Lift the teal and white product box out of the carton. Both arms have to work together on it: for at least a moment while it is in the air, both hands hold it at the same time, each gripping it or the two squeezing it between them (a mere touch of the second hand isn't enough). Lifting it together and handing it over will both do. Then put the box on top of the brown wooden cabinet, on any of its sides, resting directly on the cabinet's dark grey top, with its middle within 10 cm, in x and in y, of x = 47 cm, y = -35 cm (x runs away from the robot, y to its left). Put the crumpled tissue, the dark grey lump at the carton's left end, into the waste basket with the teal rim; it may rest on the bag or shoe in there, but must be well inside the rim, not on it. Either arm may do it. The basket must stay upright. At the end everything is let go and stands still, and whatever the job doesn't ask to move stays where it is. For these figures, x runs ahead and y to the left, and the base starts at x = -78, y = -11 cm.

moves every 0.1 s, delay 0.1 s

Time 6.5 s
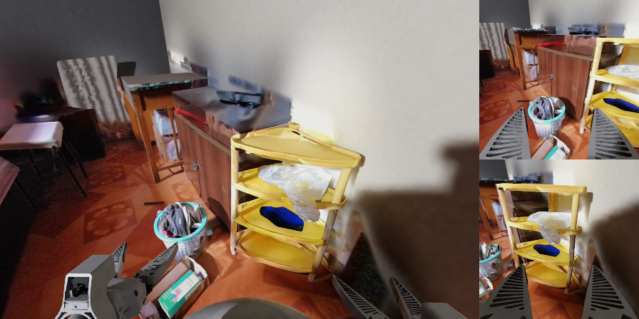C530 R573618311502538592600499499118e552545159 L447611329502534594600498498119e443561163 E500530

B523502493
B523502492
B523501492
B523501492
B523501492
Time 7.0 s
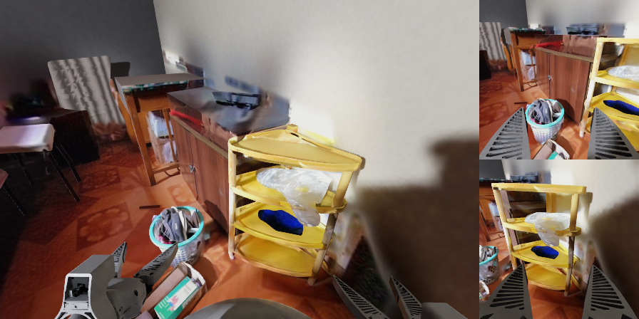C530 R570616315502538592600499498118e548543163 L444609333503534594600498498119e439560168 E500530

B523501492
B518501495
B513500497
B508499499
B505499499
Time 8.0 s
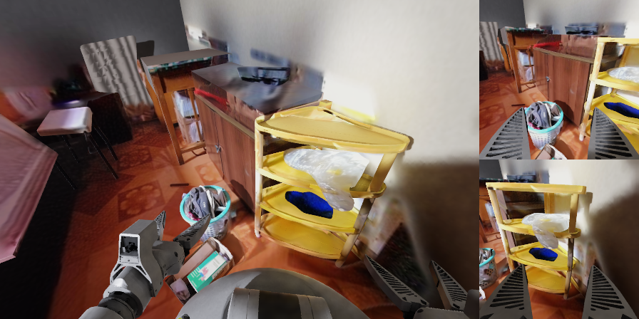C536 R581615304513538591599499486118e541542156 L458608337514534593599498486119e433559174 E509537

hold
hold
L499512502498503504500
L498524504497505508500
L496541508494509513500
L494552511491511517500
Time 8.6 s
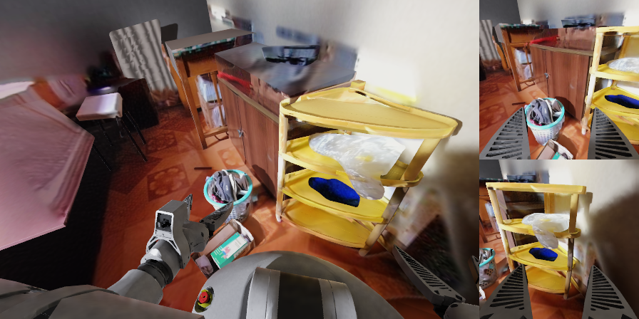C539 R587615296522538590597499477118e533541153 L467617342525541588595507470119e423563187 E514541

L494556513489512517500
L493556514488513515500
L492557515487513513500
L491557515486512513500
L490556516484511512464
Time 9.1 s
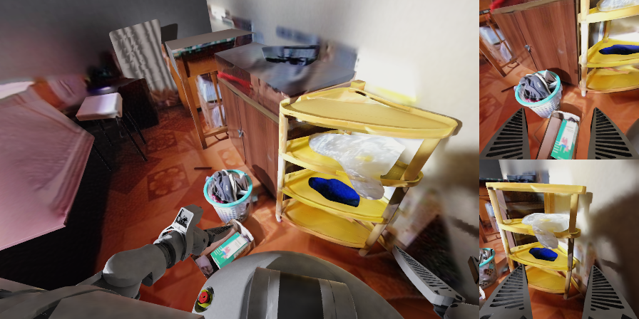C539 R587615296522538590597499477118e533541153 L463649347529567569582519447119e407577212 E514541

L491556517483511511464
L491553518483509510484
L490551518483508509500
L489546519485505508500
L487542520487503508500
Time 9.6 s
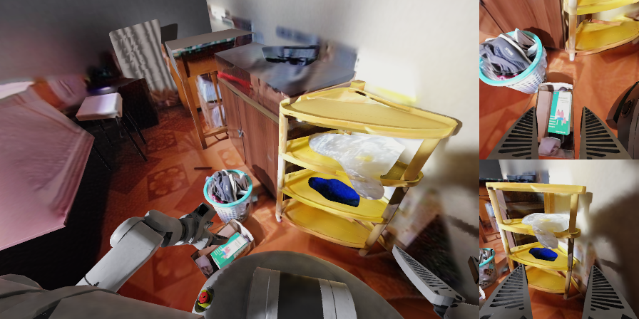C539 R587615296522538590597499477118e533541153 L460681351524590536569510429082e400584252 E514541

L490538517488502507500
L490536517488501507500
L492534515490501507500
L492532516491500507500
L493531513492500507500
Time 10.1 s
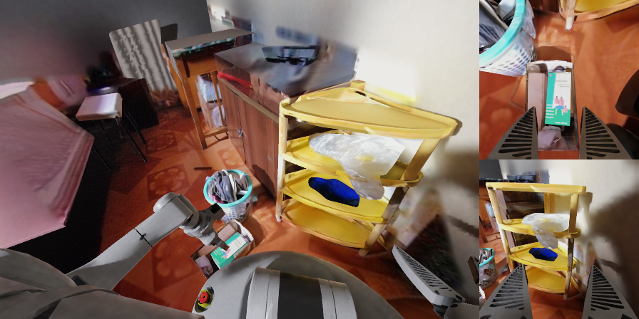C539 R587615296522538590597499477118e533541153 L457701353514598516566503425082e406585277 E514541

L496528513492501507500
L498528509493502507500
L499525511494501507500
L501521507495501506500
L503515508496501504500
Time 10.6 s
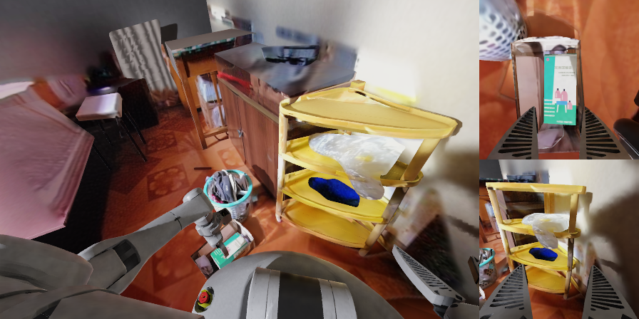C539 R587615296522538590597499477118e533541153 L454717354502600502564501423082e418586294 E514541

L504510506498501502500
L504506506499501502500
L502503503
L503499503
L501499502
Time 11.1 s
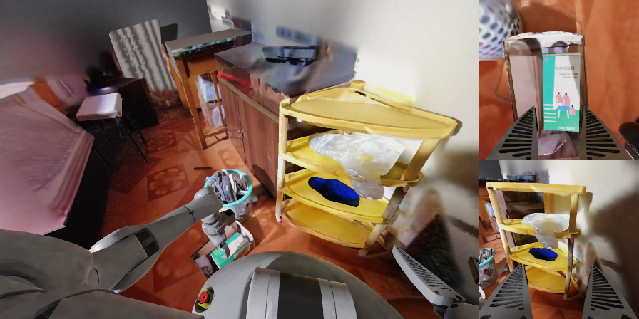C539 R587615296522538590597499477118e533541153 L455720355498600500563501422082e426586299 E514541

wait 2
L503505498
L504511496500500499500
L502513497
L500513498
L501511499
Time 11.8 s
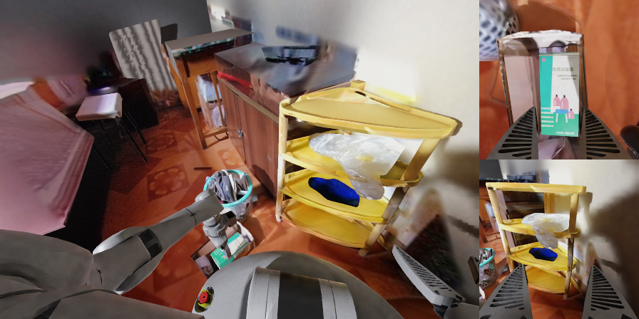C539 R587615296522538590597499477118e533541153 L456725354499600499563500422082e427587299 E514541

L501510501
L501509500
L502509500
L502507500
L501505500
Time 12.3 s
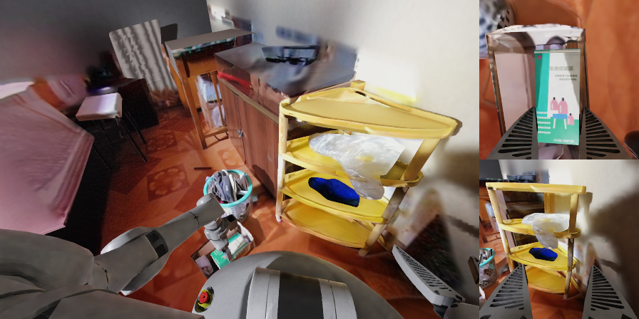C539 R587615296522538590597499477118e533541153 L456729353499600499563500422082e430588300 E514541

L500505500
L500506500
L501506500
L501504500
L501503500500500500467
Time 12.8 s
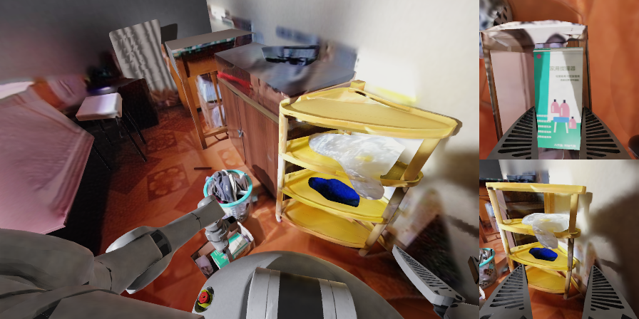C539 R587615296522538590597499477118e533541153 L456732353499600500563500422082e432588300 E514541

L501502500500500500467
L501502500500500500474
L501501499500500500474
L501501499500500499474
hold
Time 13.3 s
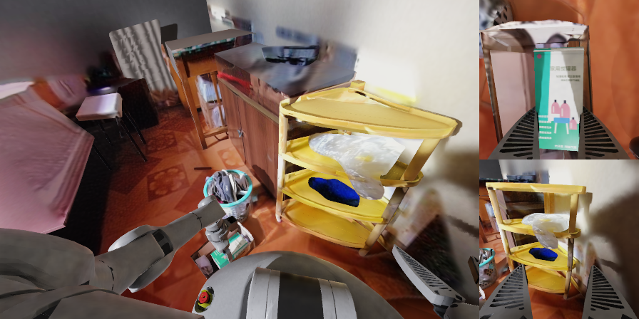C539 R587615296522538590597499477118e533541153 L456732354499600500563500422076e433588301 E514541

L501501499
L501501498
L501501498
L501501498
L501501498
L501501498
L501501498
L501501498
L501501498
R493500504501499501500 L500496499
R487499508501497503500 L500491500
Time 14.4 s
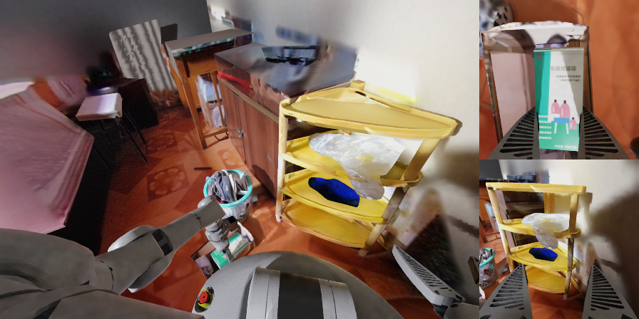C539 R587615297521538590597500477118e533542153 L457732354500600500563500422076e431588301 E514541

R478497514502495505500 L497482501
R472496518504494506500 L495475502
R469496519504494506500 L492458505498499498490
R469497518504494506500 L490444508496499497490
R468496518504493507500 L494440507493493492490
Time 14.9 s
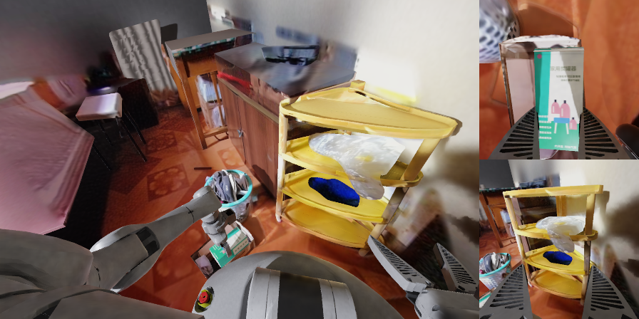C539 R573613304509535593599510487118e536547153 L456715355503600496563495422076e423583300 E514541

R469497518503493507500 L501442504490487487490
R469497518503493506500 L505445502491486484490
R469496519504494506500 L510446501492486483490
R469497518504494507500 L513447497492487483490
R469497518503493507500 L516447495493489483490
